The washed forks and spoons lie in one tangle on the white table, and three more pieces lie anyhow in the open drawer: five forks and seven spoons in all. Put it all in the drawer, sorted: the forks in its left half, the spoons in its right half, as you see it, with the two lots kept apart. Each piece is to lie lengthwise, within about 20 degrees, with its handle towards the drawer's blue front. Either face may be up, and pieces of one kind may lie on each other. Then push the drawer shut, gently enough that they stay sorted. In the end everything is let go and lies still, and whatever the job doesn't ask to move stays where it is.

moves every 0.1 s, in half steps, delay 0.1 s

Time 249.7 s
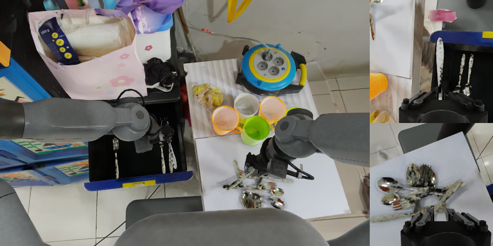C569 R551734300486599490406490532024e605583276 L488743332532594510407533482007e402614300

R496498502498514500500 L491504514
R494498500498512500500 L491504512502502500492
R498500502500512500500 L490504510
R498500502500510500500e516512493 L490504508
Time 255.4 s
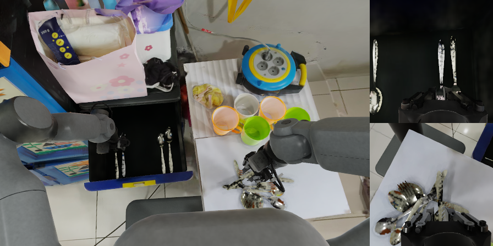C569 R550741299486598490445500584024e612594279 L436798338509600499401509495016e410642307

R500506504 L494488498
R500506504 L494490498
R500506504 L494492496
R500504504 L496492496
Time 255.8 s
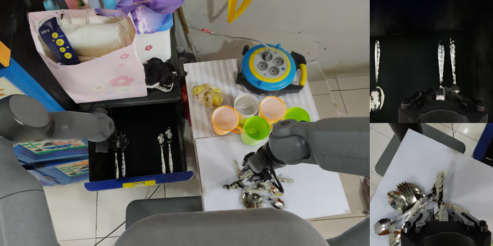C569 R549742299486598490445500584024e612595279 L435796338509600499401509495016e409640307

R500504504 L496492496
R500504504 L496490498
R500506504 L494490496
R500506504 L494492496
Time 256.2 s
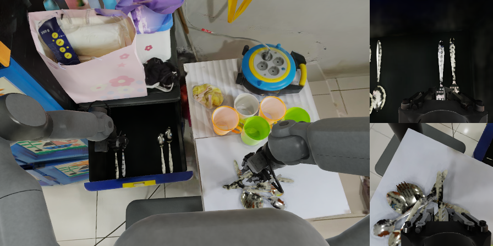C569 R549743299486598490445500584024e612595280 L435794338509600499401509495016e409638307

R500504504 L494492496
R500504504 L496492498
R500504506 L496492498
R500506506 L496492496
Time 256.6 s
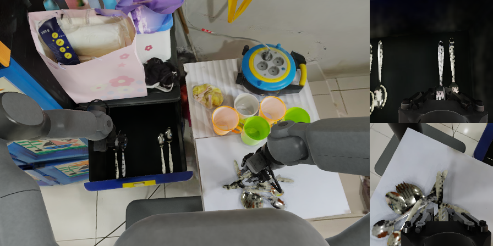C569 R549744299486598490445500584024e611596281 L435792338509600499401509495016e408636306

R500504506 L496494496
R502502504 L496498498
R502500504 L496502496
R502500504 L496502498
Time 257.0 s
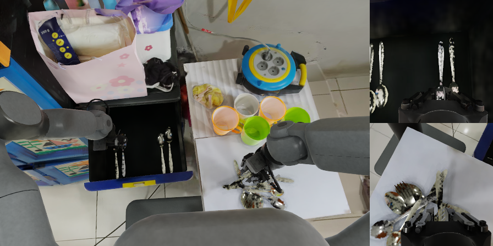C569 R549744299486599490445500584024e611596281 L435792338509600499401509495016e408636306

R502500504 L496502498
L496502498
L496502498
L496502498
L496502498
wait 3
R500500500500500500476
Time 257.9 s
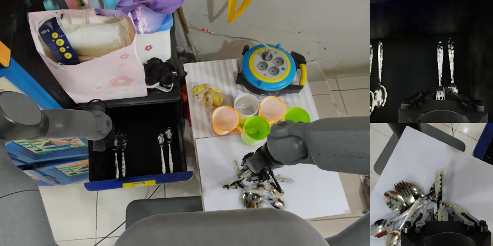C569 R549744300486599490445500584019e611596281 L435792338509600498401508494016e408636306

R500502500500500500476
R500502500500500500487
R500502498500500500492
R500500498500500500492
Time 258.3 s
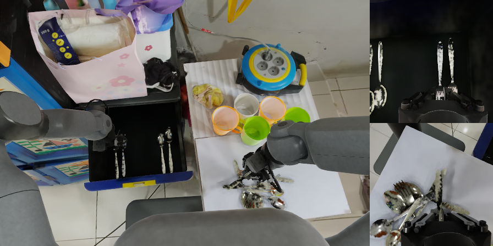C569 R549744300486599491445500584009e611595281 L434792338509600498401508494016e408636306

R500500498500500500492
hold
R500490498
R502478500
R498472500500498500492
R494470502500494500492
R492470500500490502492
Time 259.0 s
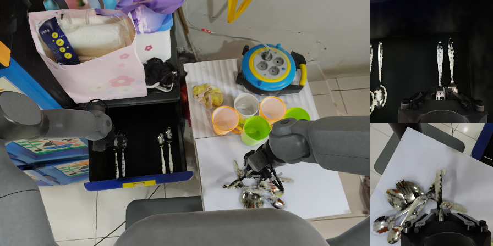C569 R549739300486599490443500582009e611593278 L434792338509600498401508494016e408636306

R492470502502490502492
R494470502502492500492
R484480501504484498492
R472490503506474500492
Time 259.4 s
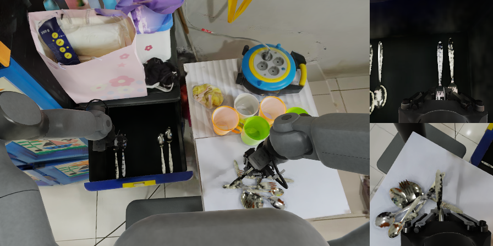C569 R548734301487599491437499578009e610590277 L434792338509600498401508494016e408636306

R470496499504474500492
R472500497502476498492
R470502497502472498492
R472502497502474500492
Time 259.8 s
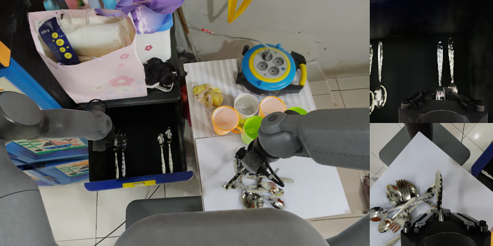C569 R541734301489599492422497562009e604588282 L434792338509600498401508494016e408636306

R472502499504476500492
R470500501504474500492
R472500497502474498492
R472502499502474498492
